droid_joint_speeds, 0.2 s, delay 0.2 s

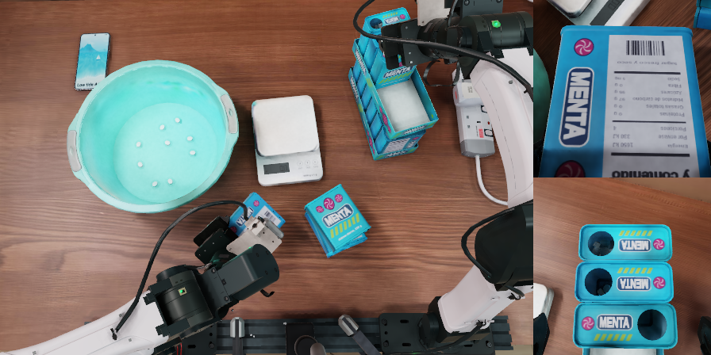R joints 5 106 103 -50 -7 -10, 481 -191 239, 57 17 -80, 28 -96 0, 88. L joints -64 51 27 -37 -28 -7, 165 97 109, 62 -19 -77, -63 -70 -34, 80. Camera 25 43 903, 30 1 -95, -1 -100 -2

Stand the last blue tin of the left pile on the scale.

[0.00, 0.00, 0.00, 0.00, 0.00, 0.00, 0.00, 0.13, 0.36, 0.50, -0.36, -0.08, 0.65, 0.56]
